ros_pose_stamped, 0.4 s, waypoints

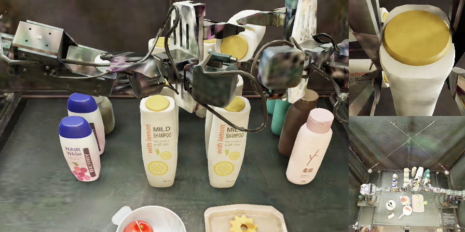R 188 -114 307, 66 72 -21, 25 6 97, 52. L 159 -100 316, 53 -84 -11, 23 2 97, 37. Camera -303 -12 577, 75 2 -66, 1 -100 -1
right_pose: {position: {x: 0.1876, y: -0.1138, z: 0.3071}, orientation: {x: 0.334, y: 0.704, z: 0.598, w: 0.187}}
right_gripper: {position: 0.0520}
left_pose: {position: {x: 0.1591, y: -0.1005, z: 0.3164}, orientation: {x: 0.691, y: 0.278, z: 0.120, w: 0.657}}
left_gripper: {position: 0.0368}

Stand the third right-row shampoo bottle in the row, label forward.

right_pose: {position: {x: 0.1906, y: -0.1148, z: 0.3082}, orientation: {x: 0.337, y: 0.701, z: 0.599, w: 0.188}}
right_gripper: {position: 0.0481}
left_pose: {position: {x: 0.1591, y: -0.1006, z: 0.3164}, orientation: {x: 0.691, y: 0.278, z: 0.120, w: 0.656}}
left_gripper: {position: 0.0000}
